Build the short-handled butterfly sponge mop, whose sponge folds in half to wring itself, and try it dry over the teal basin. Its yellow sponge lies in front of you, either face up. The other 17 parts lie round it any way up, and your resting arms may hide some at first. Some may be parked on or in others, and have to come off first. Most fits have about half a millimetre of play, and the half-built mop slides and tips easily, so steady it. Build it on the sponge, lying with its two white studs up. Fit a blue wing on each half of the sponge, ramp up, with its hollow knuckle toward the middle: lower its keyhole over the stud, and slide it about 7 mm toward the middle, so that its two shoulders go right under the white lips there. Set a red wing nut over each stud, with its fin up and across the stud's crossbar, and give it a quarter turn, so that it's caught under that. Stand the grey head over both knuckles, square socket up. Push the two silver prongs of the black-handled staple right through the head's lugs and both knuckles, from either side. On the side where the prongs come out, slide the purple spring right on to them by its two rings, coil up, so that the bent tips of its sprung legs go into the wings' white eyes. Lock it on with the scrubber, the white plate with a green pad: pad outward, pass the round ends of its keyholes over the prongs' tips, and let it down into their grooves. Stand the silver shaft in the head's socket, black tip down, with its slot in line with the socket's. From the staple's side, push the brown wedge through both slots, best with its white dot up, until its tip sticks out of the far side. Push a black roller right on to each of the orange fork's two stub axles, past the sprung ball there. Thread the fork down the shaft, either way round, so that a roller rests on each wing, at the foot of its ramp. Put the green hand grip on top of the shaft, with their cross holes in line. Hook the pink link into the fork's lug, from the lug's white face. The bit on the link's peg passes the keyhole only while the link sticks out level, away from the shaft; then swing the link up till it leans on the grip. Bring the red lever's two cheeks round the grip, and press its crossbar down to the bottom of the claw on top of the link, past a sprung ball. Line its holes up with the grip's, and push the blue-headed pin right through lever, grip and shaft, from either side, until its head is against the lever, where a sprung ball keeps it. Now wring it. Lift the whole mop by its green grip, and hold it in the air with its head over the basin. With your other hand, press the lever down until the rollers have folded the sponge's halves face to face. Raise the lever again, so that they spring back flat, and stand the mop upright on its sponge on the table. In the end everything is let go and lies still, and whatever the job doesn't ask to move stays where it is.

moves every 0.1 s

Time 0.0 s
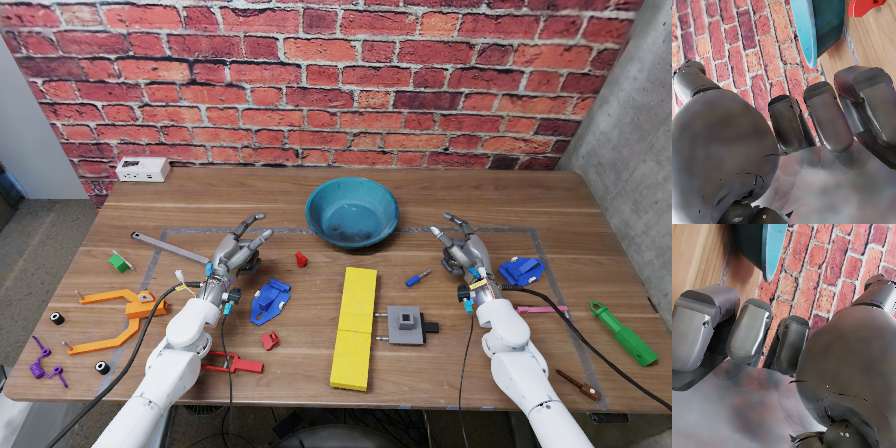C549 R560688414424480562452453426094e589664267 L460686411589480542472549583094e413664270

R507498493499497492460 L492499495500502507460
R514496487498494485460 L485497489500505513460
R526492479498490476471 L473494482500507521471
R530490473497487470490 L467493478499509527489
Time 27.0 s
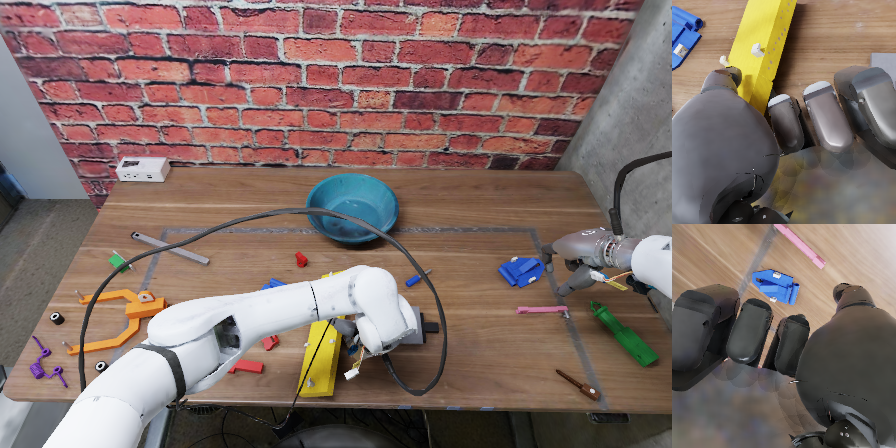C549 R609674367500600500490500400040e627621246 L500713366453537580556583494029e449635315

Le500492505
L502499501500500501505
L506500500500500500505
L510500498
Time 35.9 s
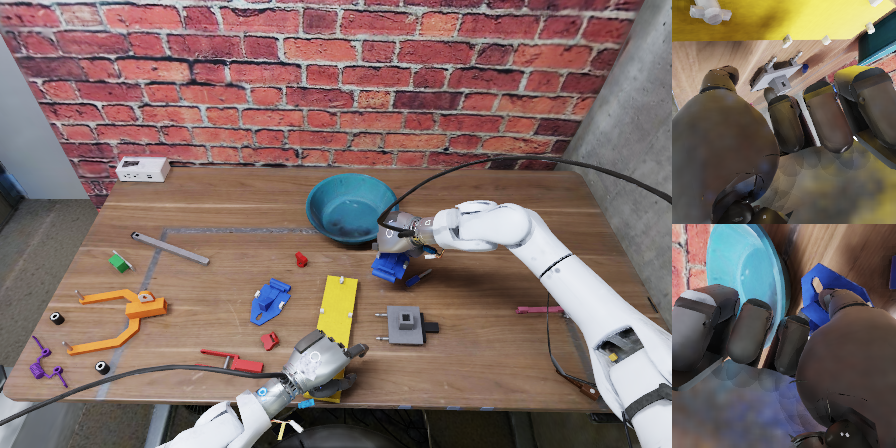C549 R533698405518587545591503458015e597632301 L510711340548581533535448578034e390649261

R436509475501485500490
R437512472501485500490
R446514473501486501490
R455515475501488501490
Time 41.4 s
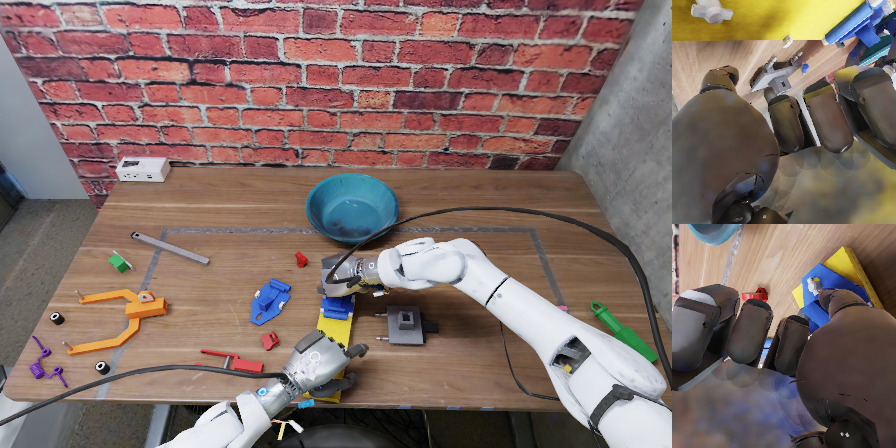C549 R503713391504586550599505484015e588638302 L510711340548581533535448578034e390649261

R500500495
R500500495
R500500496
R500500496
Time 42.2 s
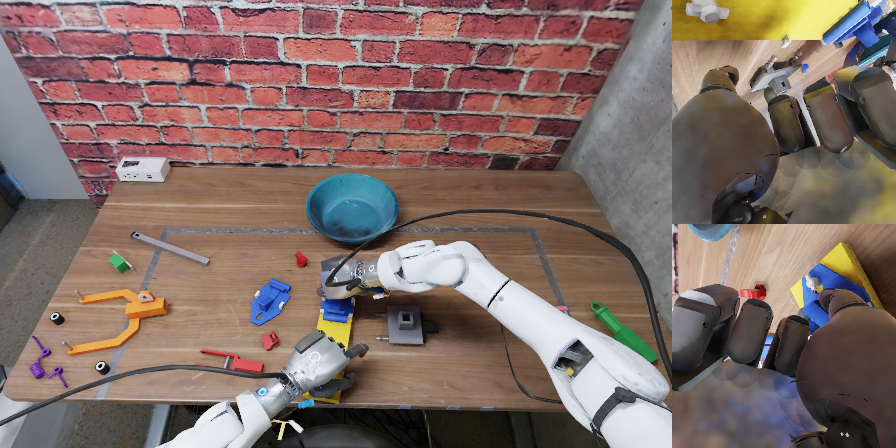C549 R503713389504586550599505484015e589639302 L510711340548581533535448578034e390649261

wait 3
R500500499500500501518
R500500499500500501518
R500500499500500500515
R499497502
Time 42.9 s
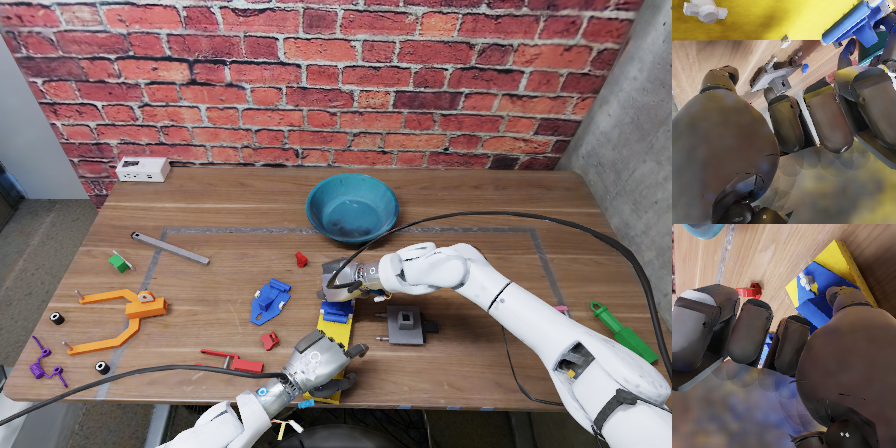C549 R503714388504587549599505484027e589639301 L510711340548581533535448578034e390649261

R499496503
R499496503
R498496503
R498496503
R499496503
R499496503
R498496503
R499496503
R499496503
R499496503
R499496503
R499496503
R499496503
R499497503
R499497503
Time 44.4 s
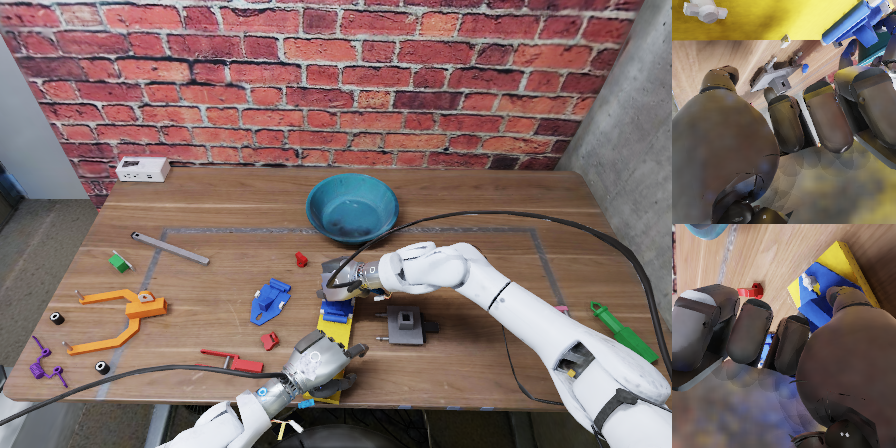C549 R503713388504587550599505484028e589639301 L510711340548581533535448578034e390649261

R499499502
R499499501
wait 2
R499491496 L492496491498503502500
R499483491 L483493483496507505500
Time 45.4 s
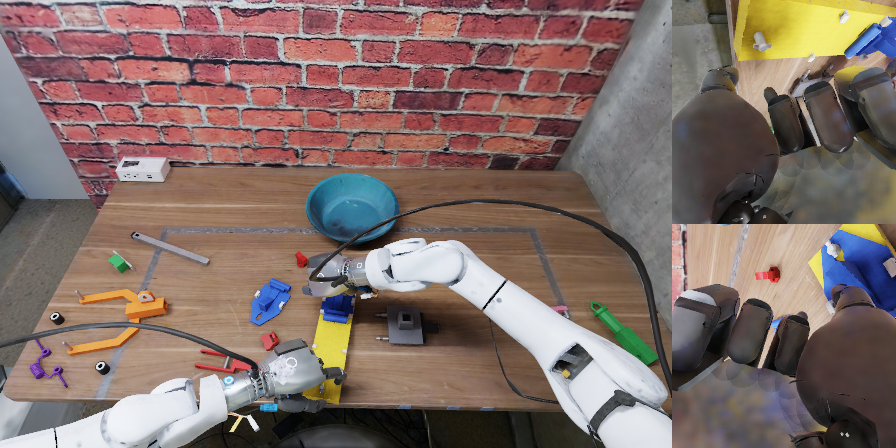C549 R496705384504588548598507479035e589640301 L496708325539592508558468575035e377628263

R441502494493507505500 L455482489492512514500
R441505492492508504500 L461483496494508512500
R441507486490509502500 L465483501495504510500
R442508481489509500500 L466483503495501509500
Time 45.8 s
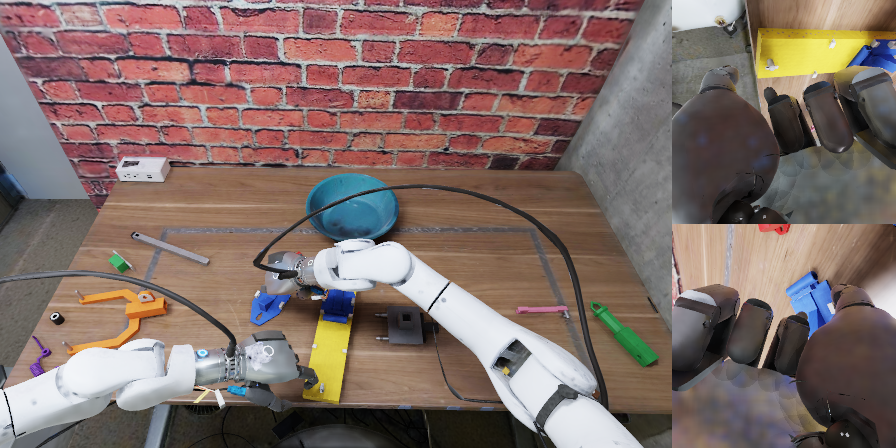C549 R470706382505593536593508465035e569644305 L479701322523597493571488569035e373613262

R449508479490508499500 L458483504493498510500
R458507480492507498500 L449479507491495512500
R471506483494505497500 L440471515490491513500e498491477
R478506484494503497500 L434466521490487513500e499502474
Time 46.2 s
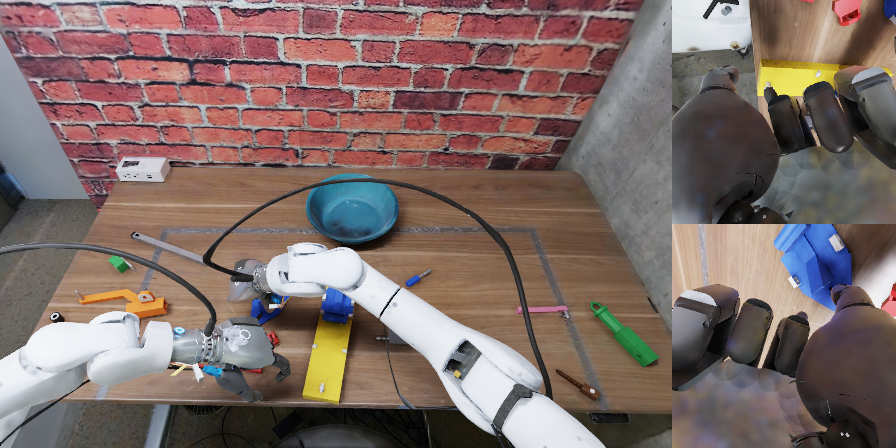C549 R455708375511596526590502456035e553645305 L465695325511598484568505573035e373612256

R490505491497502498500 L431462528492483512500e500512474
R497501498 L433463533494480510500
L443468535498480507500
L450473532499482506500e502513494
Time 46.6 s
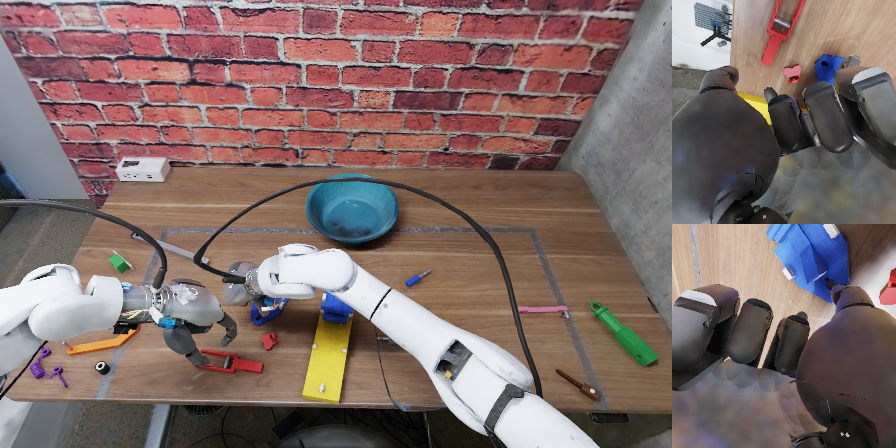C549 R453708374512596524589500455035e551645305 L441683336502597477545520587035e372615250

L451475532500482505500e503517497
L453473536502481504500
L452475538504481504500
L450479536505482504500
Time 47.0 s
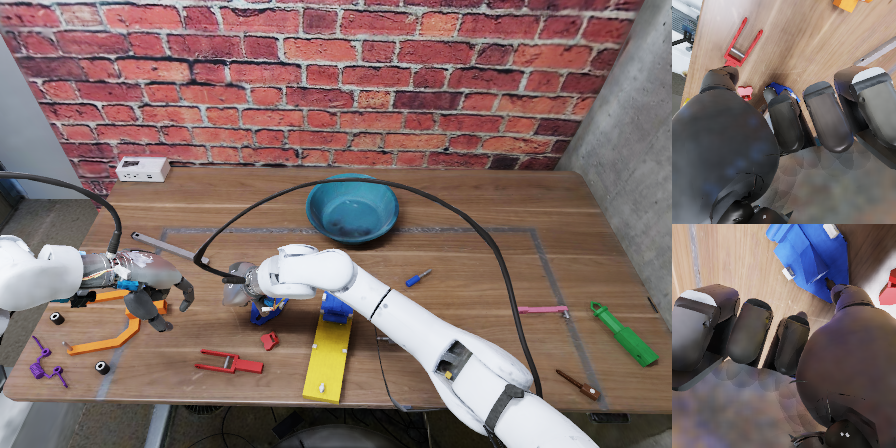C549 R453708374512596524589500455035e551645305 L422674350501598479521520596035e373619249

L449486534507483504500e504519499
L450491534509483503500e506525497
L462496532511486501500
L468501528511489501500
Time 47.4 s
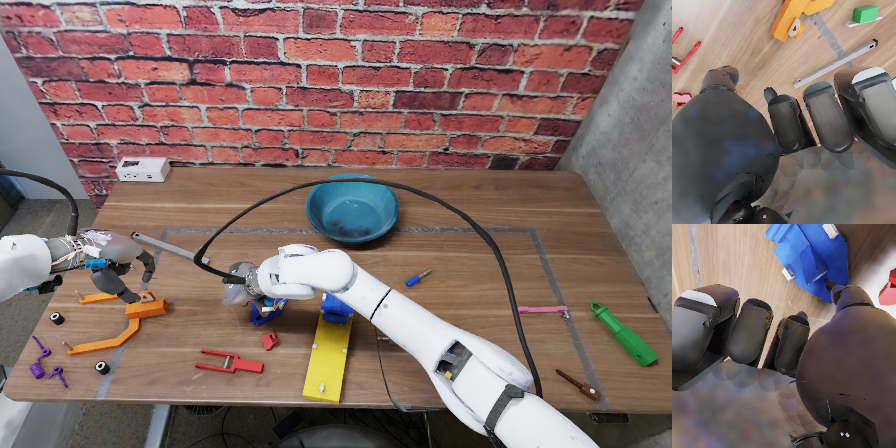C549 R453708374512596524589500455035e551645305 L404672363500600493499507600035e375625248

L480506521508493500500
L488509517506495500500
L496507510503497500500
L499502503
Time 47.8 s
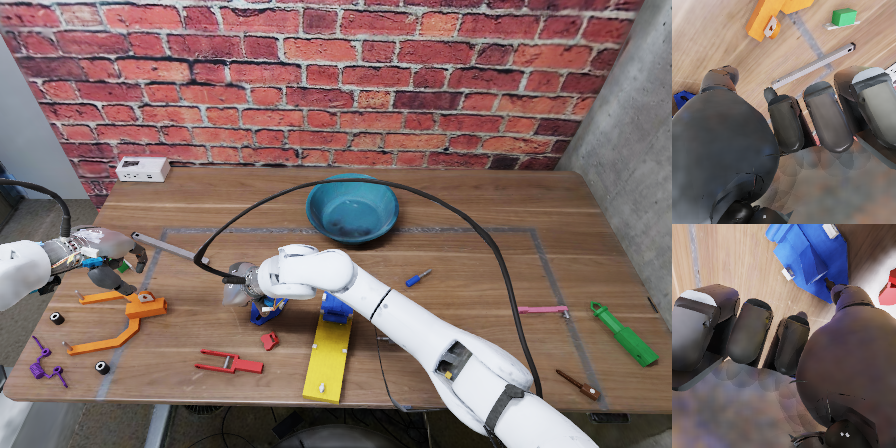C549 R453708374512596524589500455035e551645305 L399675369500600499493501600035e375628247

hold
L500499501
hold
hold
L500498501
L500498501
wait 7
R503506507
R506511513
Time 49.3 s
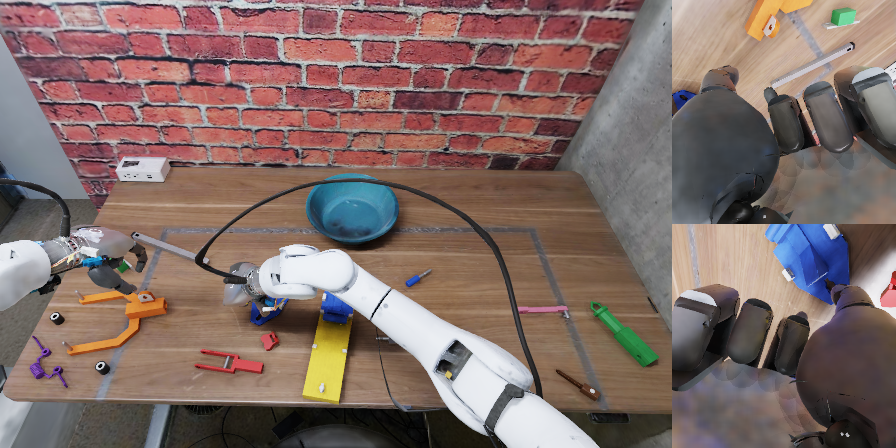C549 R454710375512596524589500455035e551645305 L399674369500600500493500600035e375628247

R508513516
R506510515
R504508511
R502507508
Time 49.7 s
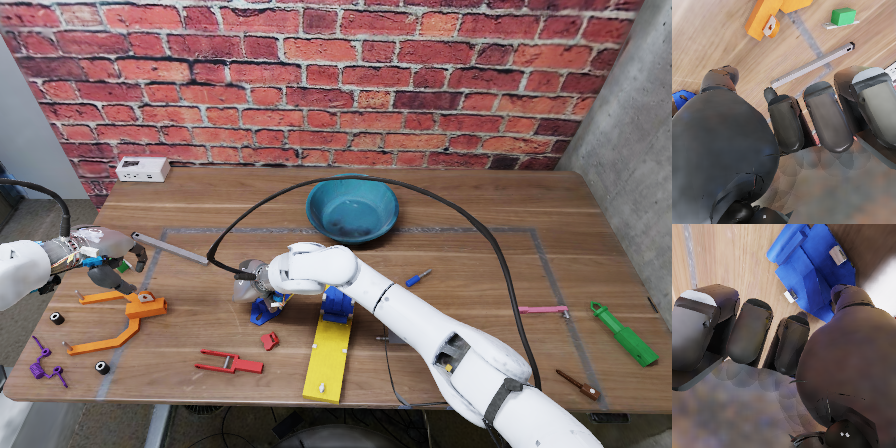C549 R457714379512596524589500455035e550643307 L399674369500600500493500600035e375628247

R501507505
R500506503
R500505503
R500505503
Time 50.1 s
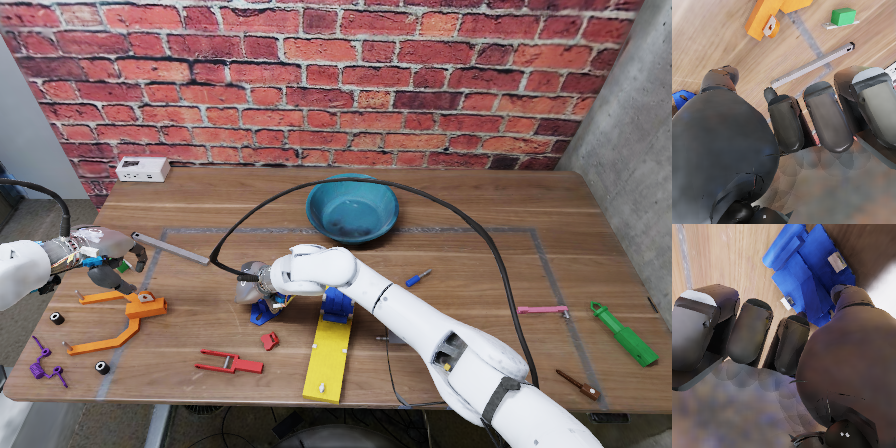C549 R457718381512596524589500455035e549642307 L399674369500600500493500600035e375628247

R500505503
R500503502
R499501502
R498501502
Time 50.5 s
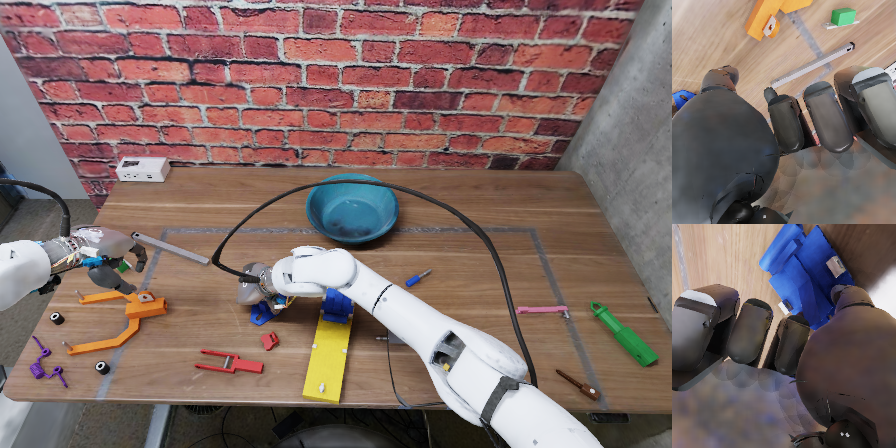C549 R458720381512596524589500455035e548642307 L399674369500600500493500600035e375628247

R499500502
hold
R499498501500500500463
R499498501500500500463
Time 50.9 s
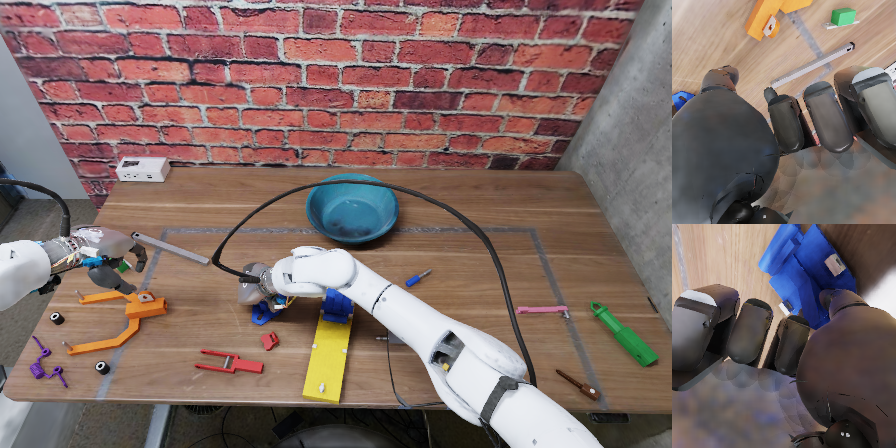C549 R458720381512596524589500455015e548642307 L399674369500600500493500600035e375628247

R499498501500500500488
R499499500500500501488
R499498500500500501488
hold
hold
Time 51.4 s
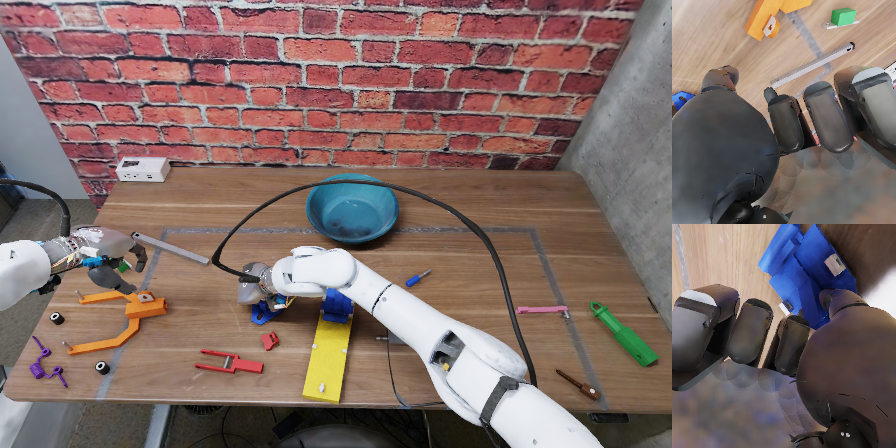C549 R457720381512596524589500455015e548642307 L399674369500600500493500600035e376628247

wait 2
R499493500 L513504497500503496500
R499487500 L526507494500505492500
R499480501 L542513490501508486500
R501476502 L552517487501509482500
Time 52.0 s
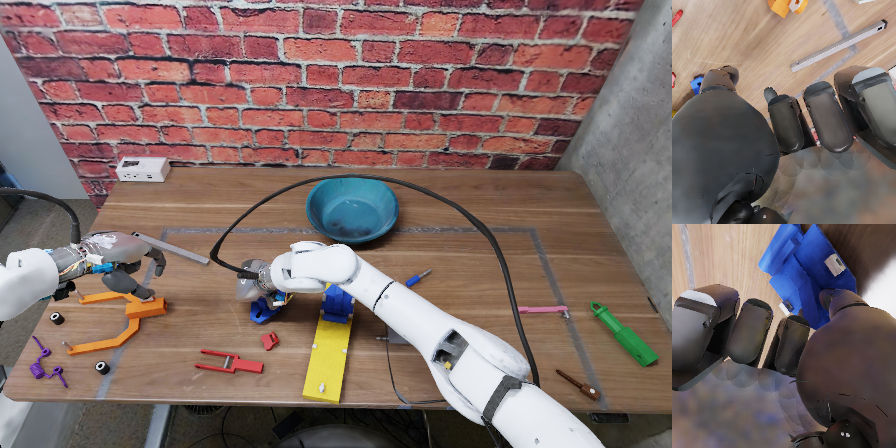C549 R457715381512596523589500455015e550642308 L412676367514599501501499600035e377632246

R510474502 L556521485500510481500
R518474502 L557522484499511480500
R527475501 L559521485500511480500
R531474498501499501490 L558520486500511480500
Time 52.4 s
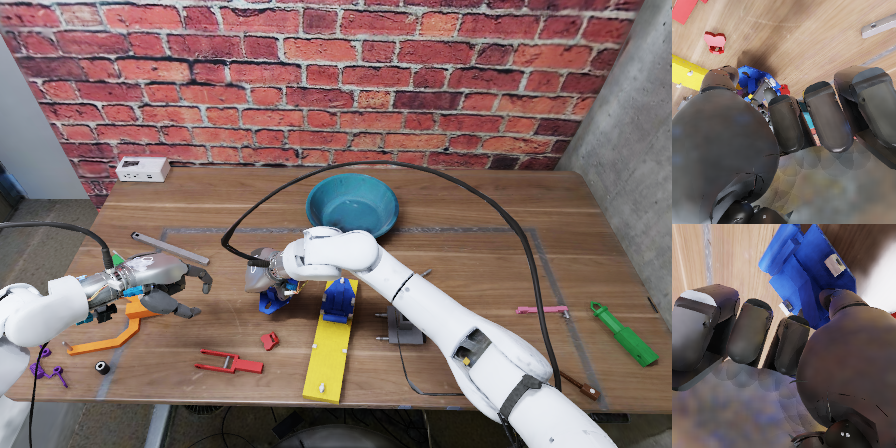C549 R466705381512596524589500455015e558642308 L435683360540592497516497599035e381639245

R537471497 L560520485500511480500
R542469497501499502490 L559519486500510480500
R547467495501498502490 L560519486500511480500
R551467493501498502490 L559518487500511480500
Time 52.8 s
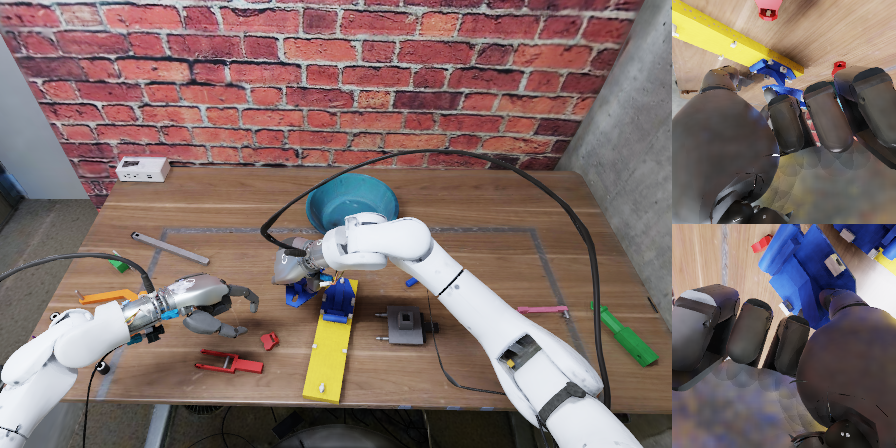C549 R483693378509596525590502457015e575643304 L458690354562578489530490595035e388649250

R555468487502497502490 L553515489500509482500
R557470482502497502490 L546513491500508484500
R553482469502495501490 L535510494500506488500
R547492459501493501490 L527508496500504491500
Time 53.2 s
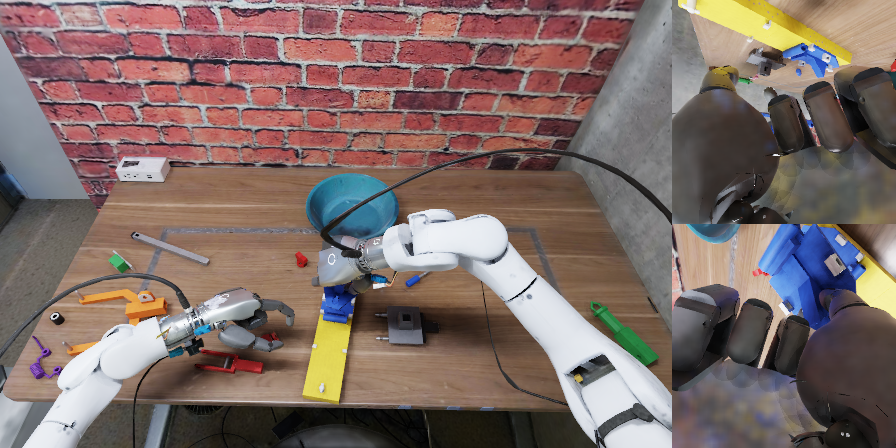C549 R502683370506596527592505462015e592642297 L473695350574565482536484592035e397657256

R525514447500491501490e539504464 L514504499500502495500
R508529445500492500490e525511463 L505502500
R487543445499492499490
R477546452498493499490
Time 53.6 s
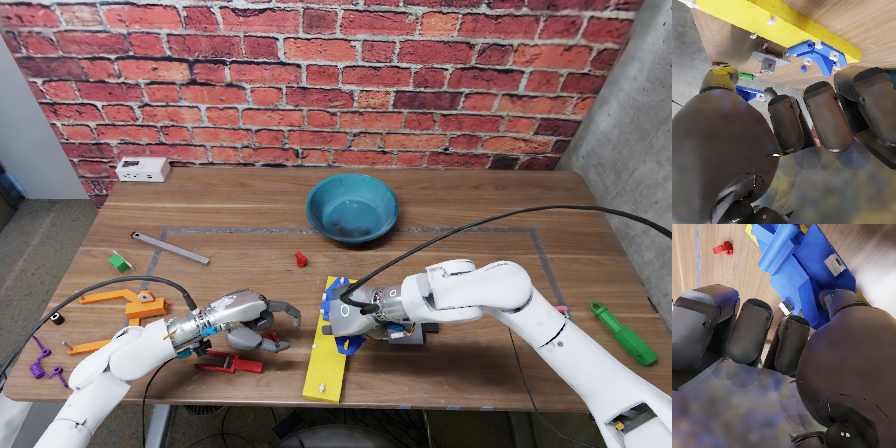C549 R505694348503596528596505473015e601646283 L476696349576562481537483591035e399659258

R471542461498494500490
R470538469498495500490
R476529479499497500490
R481522484
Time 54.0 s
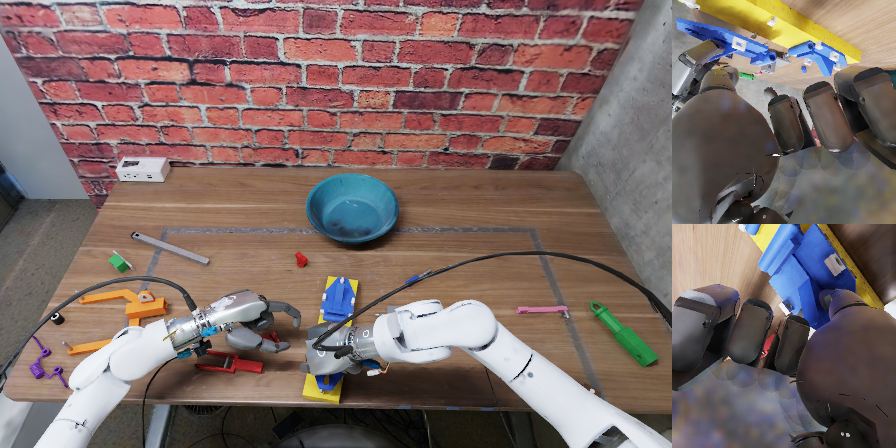C549 R495707338502596527598504478015e596654279 L476696349576562481537483591035e399659258

R490512492
R495505495
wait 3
R499501500
R499502500
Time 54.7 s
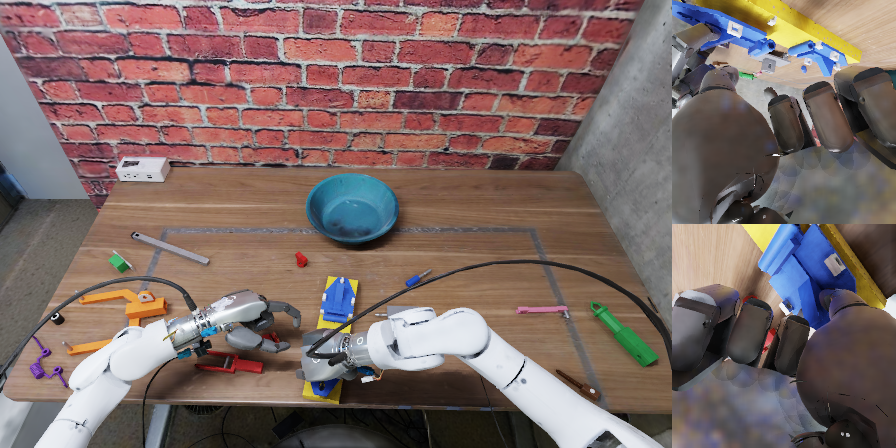C549 R494709337502596527598504479015e595655278 L476696349576562481537483591035e399659258

R500503500
R500503499
R500503499
R500503499
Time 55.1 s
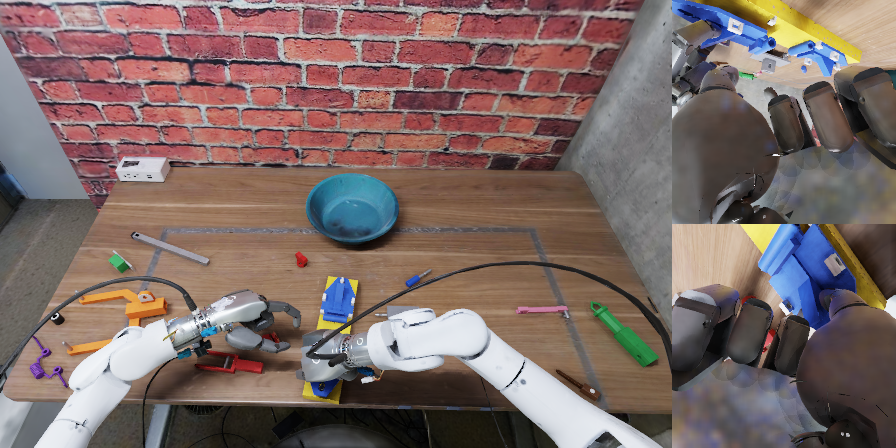C549 R493710337502596527598504479015e595655278 L476696349576562481537483591035e399659258

R500503499
R500503499
R500503500
R500503500
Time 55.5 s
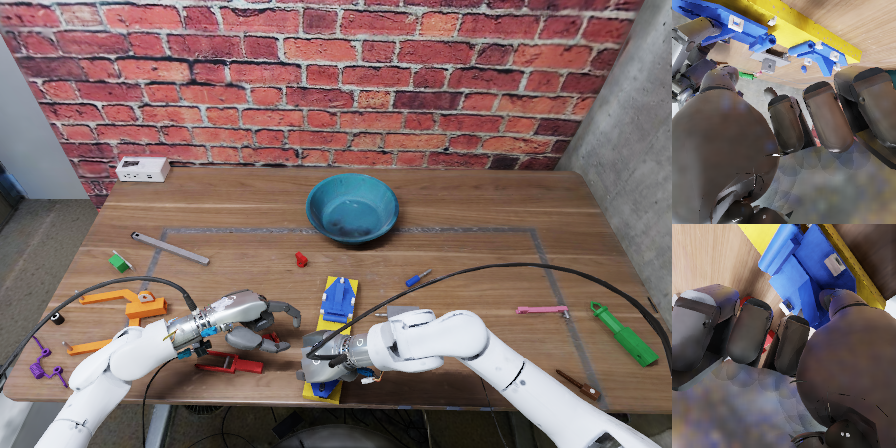C549 R494711337502596527598504479015e595656278 L476696349576562481537483591035e399659258

R500503500
R499502499
R499503499
R499503499
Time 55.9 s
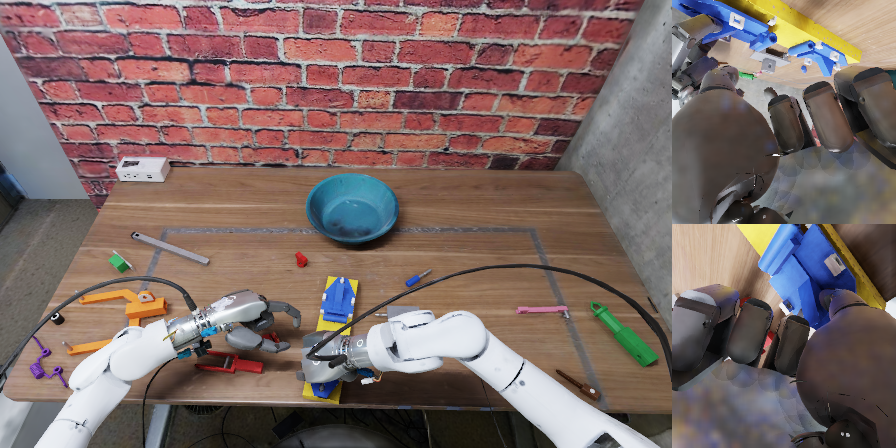C549 R494712337502596527598504479015e595656278 L476696349576562481537483591035e399659258

R500503499
R500503499
R500504499
R500504500
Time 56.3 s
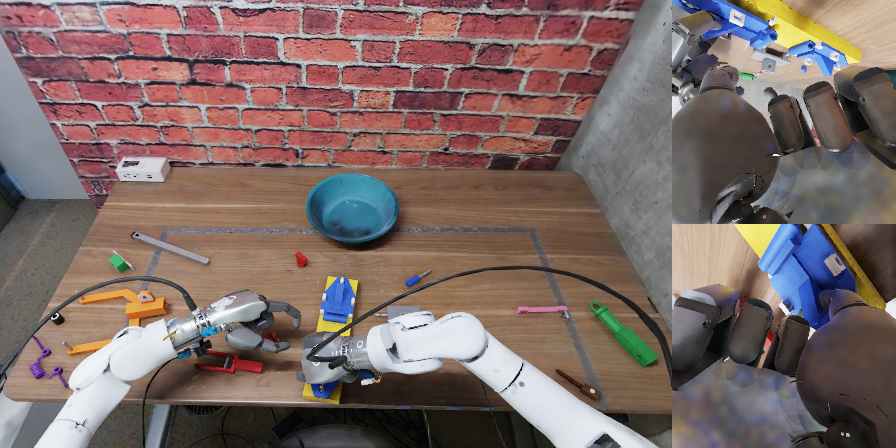C549 R494713337502596527598504479015e595656277 L476696349576562481537483591035e399659258

R500504500
R499504499
R500504499
R499504499
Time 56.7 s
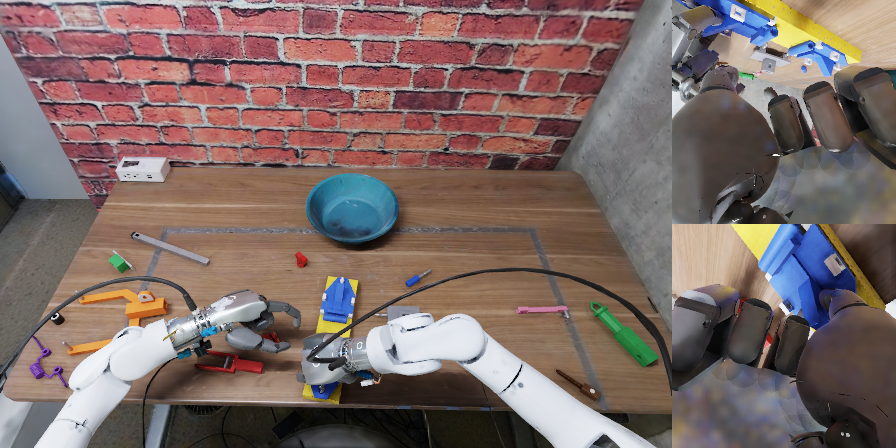C549 R493714337502596527598504479015e595656277 L476696349576562481537483591035e399659258

R499504500
R499504500
R500503499
R500503499
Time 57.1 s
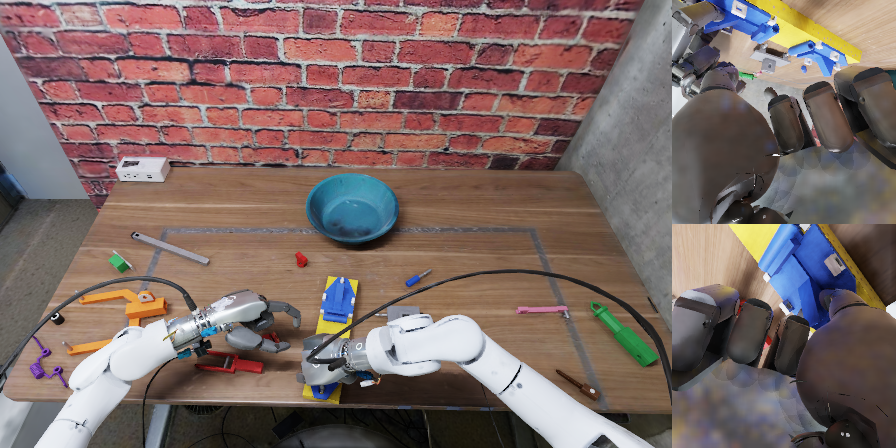C549 R493715337502596527598504479015e594656277 L476696349576562481537483591035e399659258

R500503499
R501503499
R501502499
R501502499
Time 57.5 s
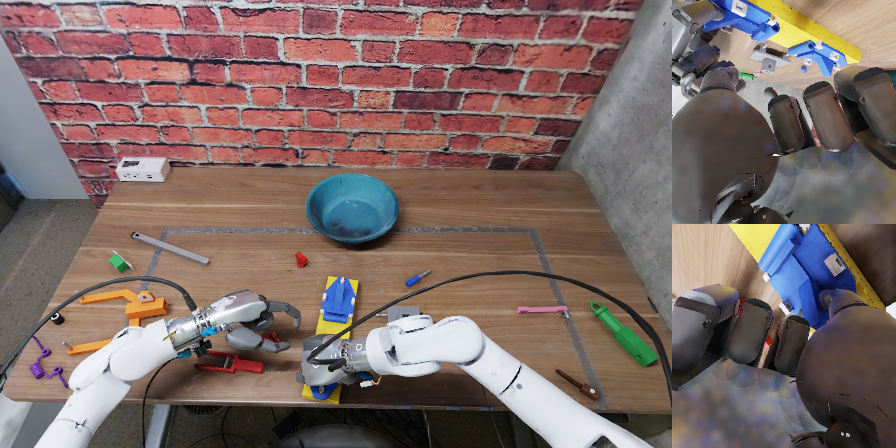C549 R493715337501596527598505479015e594656277 L476696349576562481537483591035e399659258

R501502499
R501502499
R501502499
R501502499
R501502499
R501502499
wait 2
R501501500
R501501501
R501501502
R501501503
R501501504
R502501504500500500490
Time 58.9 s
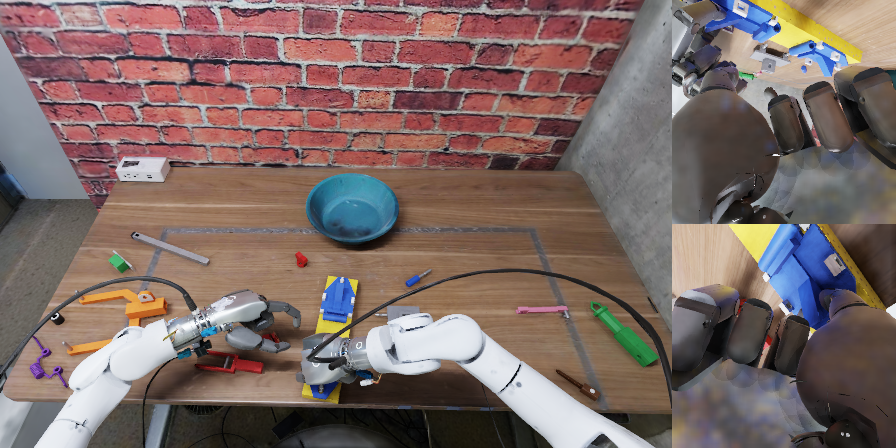C549 R493715338501596527598505479015e594656277 L476696349576562481537483591035e399659258

R502501504
R502501505
R502501506
R503501506
